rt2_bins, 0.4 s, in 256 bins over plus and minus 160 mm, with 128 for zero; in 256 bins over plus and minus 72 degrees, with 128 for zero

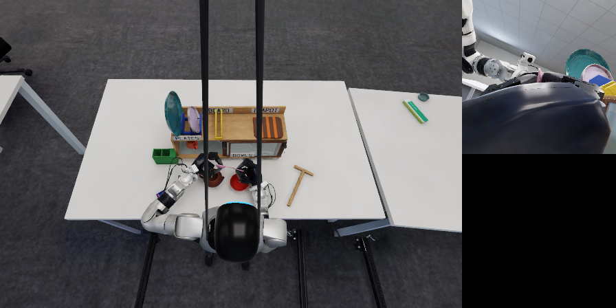R 256 -11 155, -7 87 49, 92 -13 37, 3, tips -18 76 115, -17 95 116, -53 46 56. L 261 53 160, -18 -98 -9, 95 -19 23, 10, tips 5 76 121, 11 102 120, 51 52 62. Camera -139 14 1049, 46 0 -89, 4 -100 2

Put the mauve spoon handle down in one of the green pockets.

0 128 128 128 128 128 128 163 128 127 128 128 128 128 128 128 128 128 129 127 128 129 129 254 128 128 128 128 128 128 128 128 128
